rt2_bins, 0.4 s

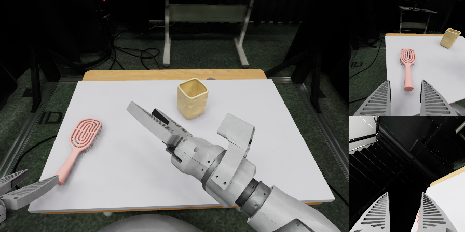R 394 -36 231, 71 70 2, 48 -47 -74, 80. L 323 229 82, 73 -26 -64, -25 -96 11, 75. Camera 96 -74 564, 65 -4 -76, -4 -100 2

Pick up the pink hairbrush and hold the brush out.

0 130 132 129 136 127 133 84 128 128 127 128 128 128 97
